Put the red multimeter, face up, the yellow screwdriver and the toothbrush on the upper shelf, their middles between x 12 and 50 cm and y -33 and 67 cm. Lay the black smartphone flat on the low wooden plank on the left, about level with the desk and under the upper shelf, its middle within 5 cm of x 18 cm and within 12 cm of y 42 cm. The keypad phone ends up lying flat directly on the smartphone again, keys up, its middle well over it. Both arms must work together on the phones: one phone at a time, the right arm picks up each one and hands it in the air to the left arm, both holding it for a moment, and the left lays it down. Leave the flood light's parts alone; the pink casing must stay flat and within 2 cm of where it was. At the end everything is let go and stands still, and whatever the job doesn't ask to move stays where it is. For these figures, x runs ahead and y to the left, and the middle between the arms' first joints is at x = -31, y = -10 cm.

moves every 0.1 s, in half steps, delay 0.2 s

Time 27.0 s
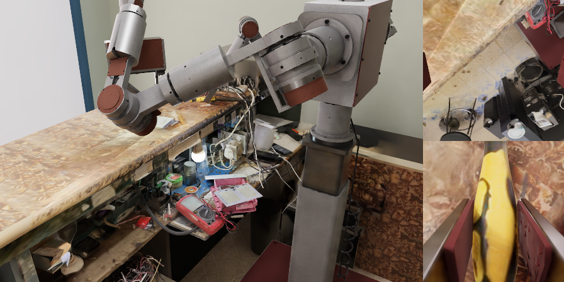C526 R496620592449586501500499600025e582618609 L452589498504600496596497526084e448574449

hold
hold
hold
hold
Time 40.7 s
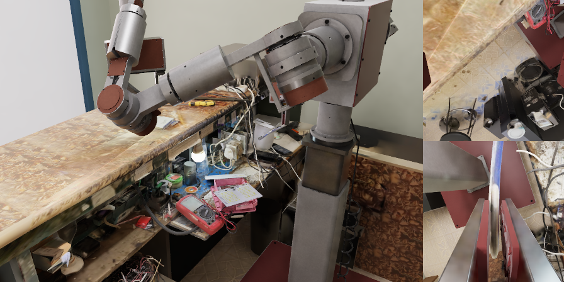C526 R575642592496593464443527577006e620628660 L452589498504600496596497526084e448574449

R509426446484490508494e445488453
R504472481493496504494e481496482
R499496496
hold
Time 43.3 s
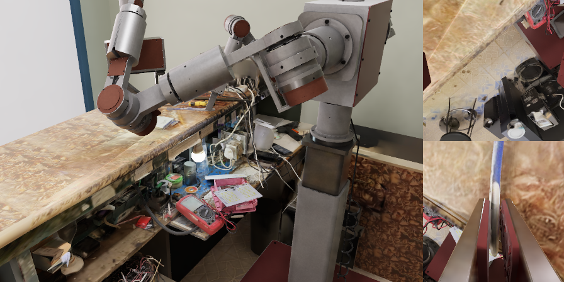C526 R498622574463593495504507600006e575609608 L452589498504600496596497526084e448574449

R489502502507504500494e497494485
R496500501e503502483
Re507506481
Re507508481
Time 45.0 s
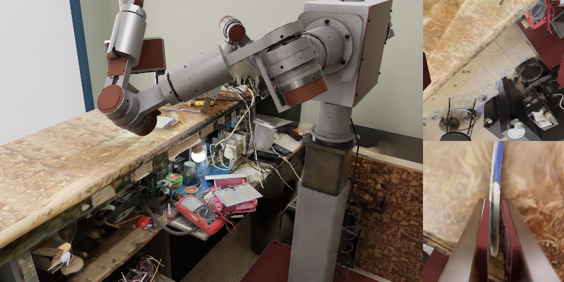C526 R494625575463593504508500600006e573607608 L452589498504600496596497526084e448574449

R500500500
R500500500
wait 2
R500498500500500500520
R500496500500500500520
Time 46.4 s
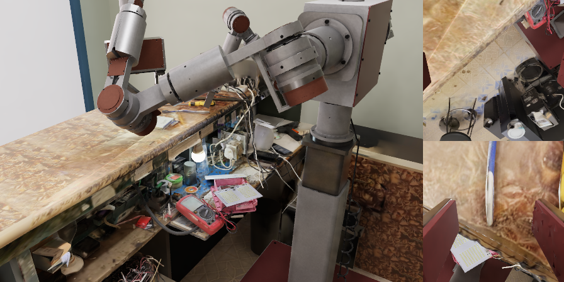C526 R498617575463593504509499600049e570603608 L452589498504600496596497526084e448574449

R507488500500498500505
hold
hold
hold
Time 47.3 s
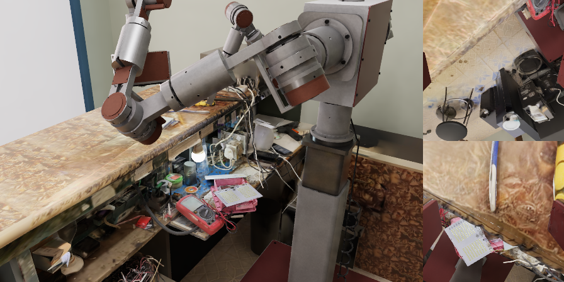C526 R500613574463593503508500600069e569601609 L458603498508598483595498530084e451582451

L636652452460504493500e569616514
L592590465476504497500e548572507
L536534486492504498500e521528503
L506506498
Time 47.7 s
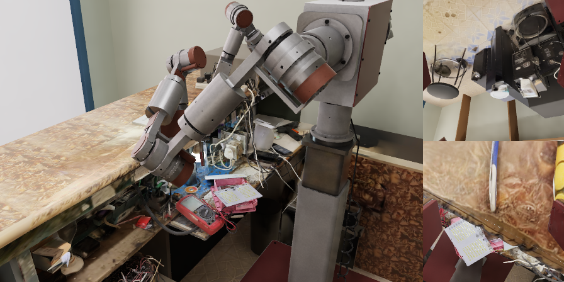C526 R500613574463593503508500600069e569601609 L486639489513586451595503531084e463607455

hold
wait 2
L502504503500498500500e503502501
L505516511502492503500e506508498
L508534519507486507500e510514493
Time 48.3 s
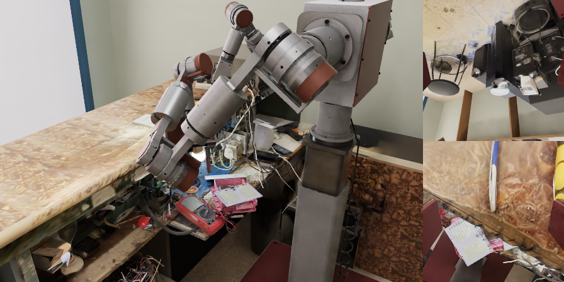C526 R500613574463593503508500600069e569601609 L489642488513585449595503530084e466610455

L511550527513482508500e516522487
L512562536515480512500e522528486
L512570543517476515500e525530483
L509574549521474517500e528534481
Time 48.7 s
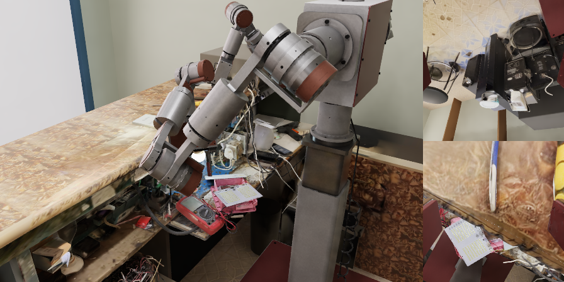C526 R500613574463593503508500600069e569601609 L490650494513590458591507541084e468613453

L506576552524474518500e532536476
L502576554527474518500e534536475
L499570556527476518500e537534476
L496562555527480518500e536534478
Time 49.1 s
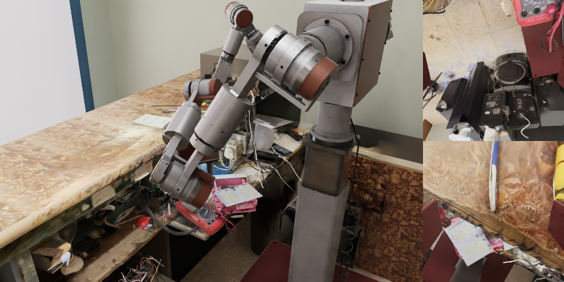C526 R500613574463593503508500600069e569601609 L491666505507597475580509560084e474620449

L495554554527482518500e537532476
L494544549527484518500e535528477
L496536544524488515500e532524476
L497526538521492513500e528520481
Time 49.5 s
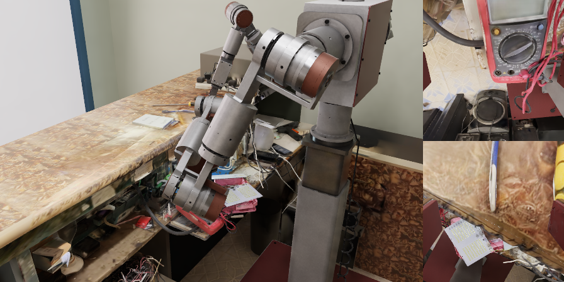C526 R500613574463593503508500600069e569601609 L490678518495600497568506573084e482627444

L498518533517494511500e523516484
L498512523514496507500e518512488
L501506512508498504500e511506491
L501502504e503502498
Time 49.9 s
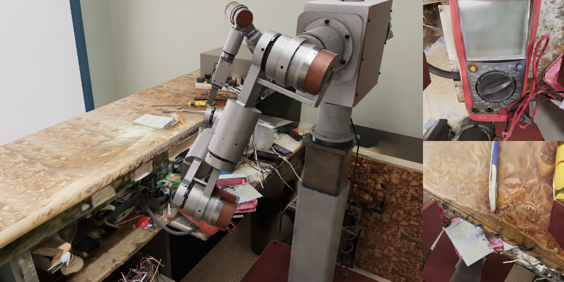C526 R500613574463593503508500600069e569601609 L489684525485598511563501578084e487631441

hold
hold
hold
hold
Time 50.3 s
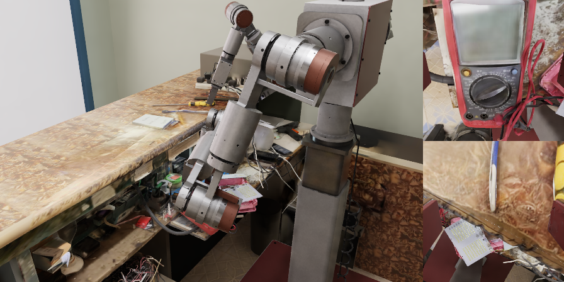C526 R500613574463593503508500600069e569601609 L489684526484598513563500578084e488632439

L495504503503500501500e501500490
L480512513514500503500e501498473
L462518526522500507500e501496454
L451518528526502509500e500492450
L450512526526504509500e499490445
L456508517521504510500e501490454
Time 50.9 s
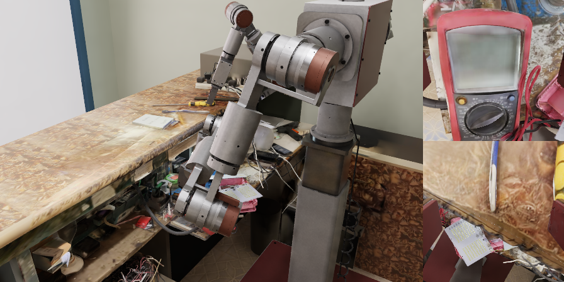C526 R500613574463593503508500600069e569601609 L484687531481595525563493577084e488631433

L472504509514504507500e501494468
L489502502e501498487
hold
hold
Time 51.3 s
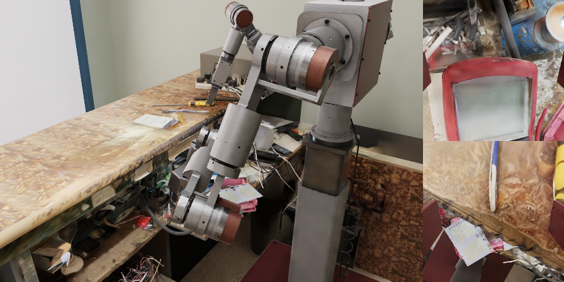C526 R500613574463593503508500600069e569601609 L476688535476589538566486574084e488629425

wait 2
L501502502
L501504502
L499504503498500501500e540528509
L499504503e551534512
L506506501
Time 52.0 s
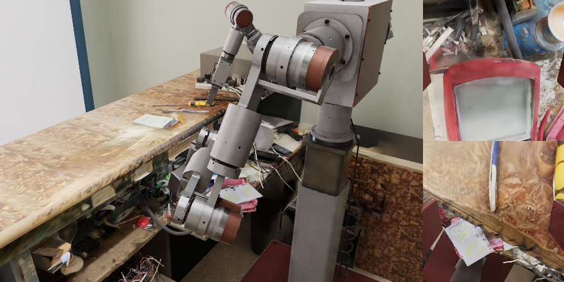C526 R500613574463593503508500600069e569601609 L476688535476589538566487574084e489630425

L503506501497498499500
L499504503e529518512
L499504503e536522510
L503506501
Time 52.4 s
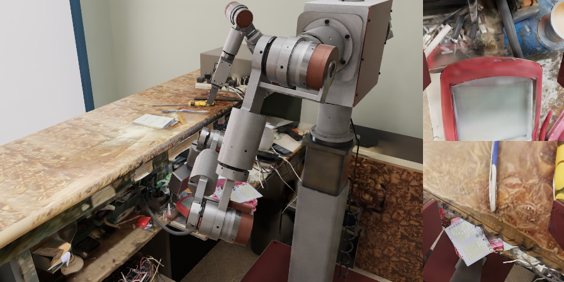C526 R500613574463593503508500600069e569601609 L476690535475590537566488574084e496634426

L501504502
L499504503
L501504502498500501500e524514511
L501504502e531516513
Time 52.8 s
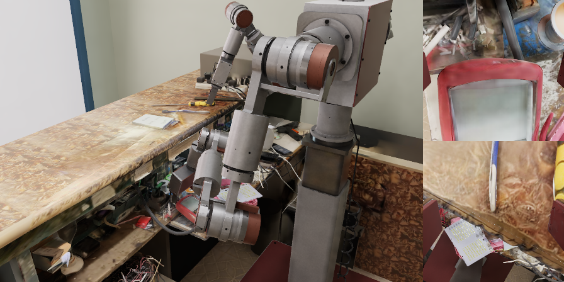C526 R500613574463593503508500600069e569601609 L476690535476590536566488574084e500637428

L502506503
L501506502
L501504502498498501500
L499504503e515508512
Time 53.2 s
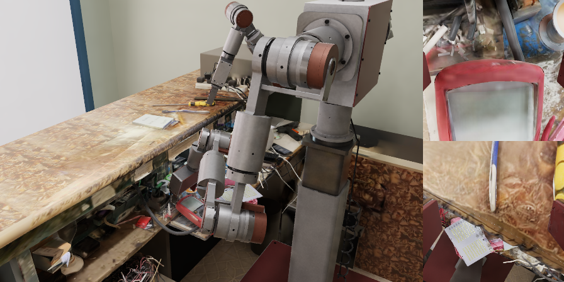C526 R500613574463593503508500600069e569601609 L476691536475590536566489574084e504639429

L499504503
L501506502497500499500
L501504502
L499504503
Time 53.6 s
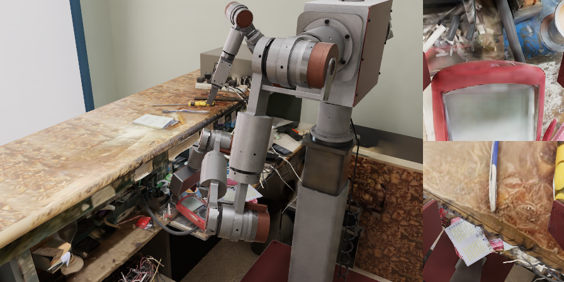C526 R500613574463593503508500600069e569601609 L476692536474590535565490575084e506640430

L501504502e516508506
L501502502e519508507
L499502503497498502500
L501504502493498504500
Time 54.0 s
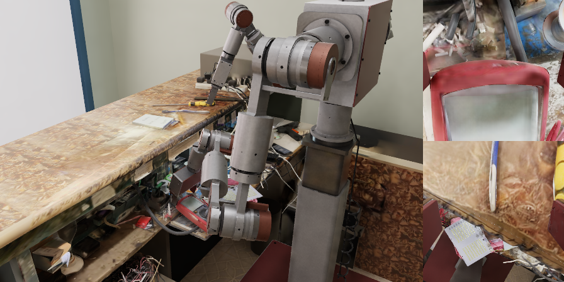C526 R500613574463593503508500600069e569601609 L476693536474590534566491575084e507641432

L499504503493498507500
L499506503493498507500
L501504502494498506500
L501504502493498504500e527512523
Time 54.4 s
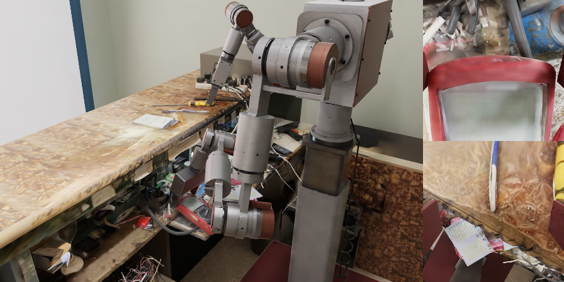C526 R500613574463593503508500600069e569601609 L476695536471591529565497576084e509642435

L501504502493498504500e531512525
hold
hold
hold
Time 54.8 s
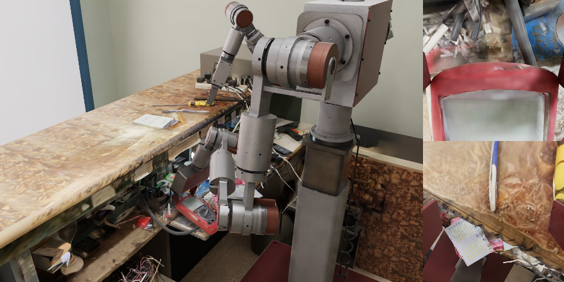C526 R500613574463593503508500600069e569601609 L475695537467591525564502577084e512644439

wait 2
L496510501
L494520502
L494522502
L492520503
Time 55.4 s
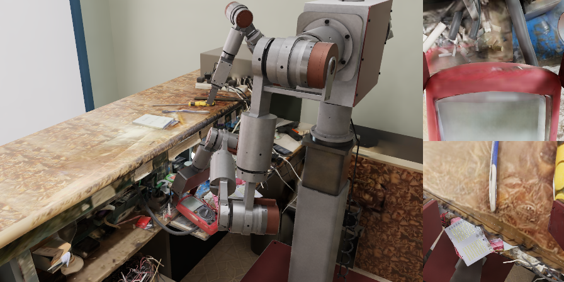C526 R500613574463593503508500600069e569601609 L475696537466591525564503577084e513644440

L494516502e515504504
L496512501e518506505
L500508500500498500465
L500502500498498501465
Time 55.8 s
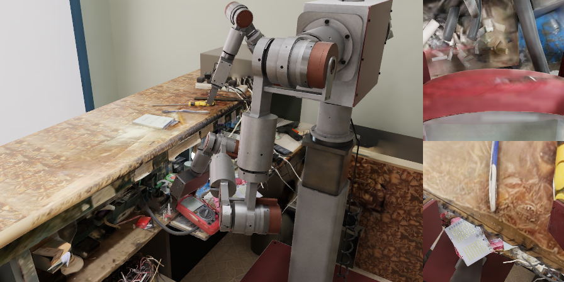C526 R500613574463593503508500600069e569601609 L474700537467591524564503577084e514644440

L500500500500500500468
L500500500500500500468
L499500498500500500468
L493496490
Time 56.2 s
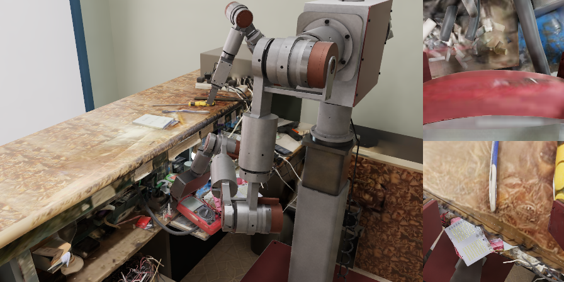C526 R500613574463593503508500600069e569601609 L474701538466591524563503577082e515645440

L489494481
L493496486
L493498486
L489498481
L489498481
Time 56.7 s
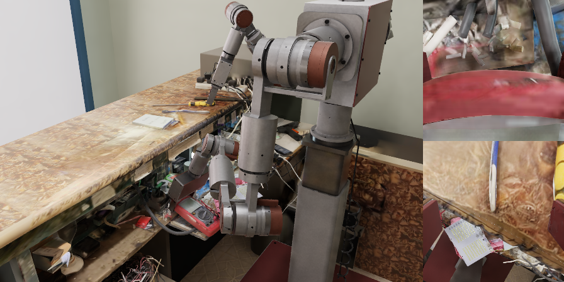C526 R500613574463593503508500600069e569601609 L472700534466591524563503577082e514644437

L491498482
L490498485
L491498487
L495498489
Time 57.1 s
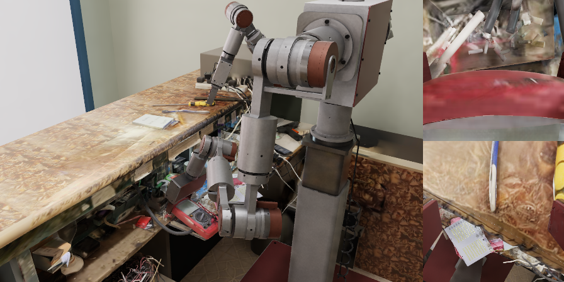C526 R500613574463593503508500600069e569601609 L470700530466591524563503577082e513643434

L496500493
L494478487
L494456480
L496472486
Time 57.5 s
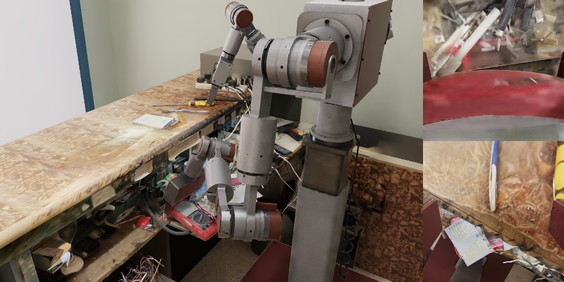C526 R500613574463593503508500600069e569601609 L469699528466591524563503577082e513643432

L498494497
hold
hold
hold
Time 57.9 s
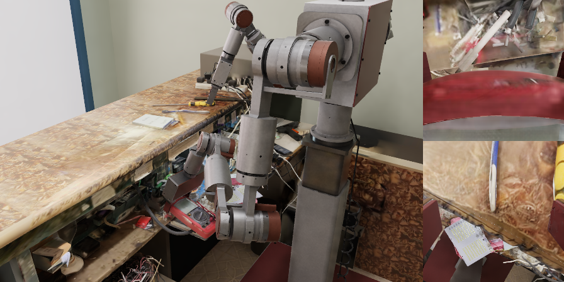C526 R500613574463593503508500600069e569601609 L469695526467591524563503577082e511642430

L504498502e498500504
L518498505498502494490e489498509
L534498511494504484490e478494517
L550494514493508478490e467492527
L565488514492510474490e461488528
L575482508488514472490e455484533
L582474501484518472490e451480538
